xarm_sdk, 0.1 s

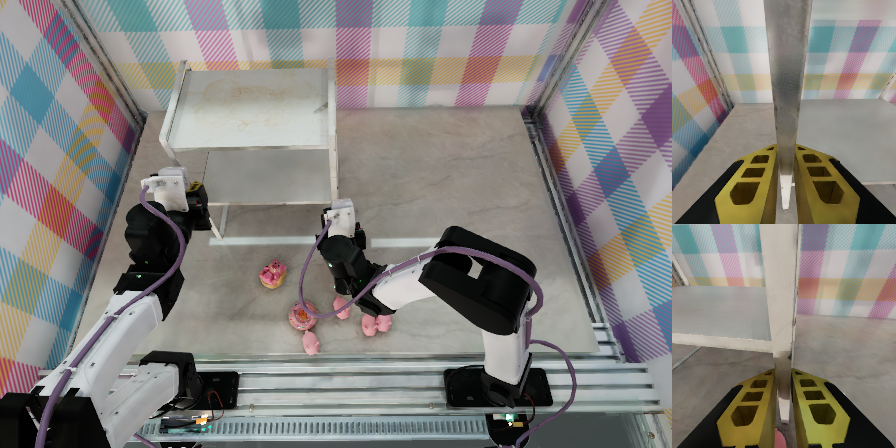R 346 7 114, 97 14 -18, 15 -99 2, 12. L 350 290 215, 98 -2 -21, -2 -100 1, 12. Camera -107 1 854, 50 1 -87, -1 -100 -1
right.set_servo_cartesian([346.3, 7.5, 113.9, 173.3, -79.4, 15.2])
right.set_gripper_position(109)
left.set_servo_cartesian([349.6, 289.5, 215.1, 176.1, -77.6, 2.9])
left.set_gripper_position(106)

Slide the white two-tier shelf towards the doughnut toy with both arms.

right.set_servo_cartesian([343.5, 11.5, 112.9, 176.8, -79.1, 12.6])
right.set_gripper_position(62)
left.set_servo_cartesian([344.5, 295.1, 214.8, 179.5, -79.0, 0.6])
left.set_gripper_position(55)
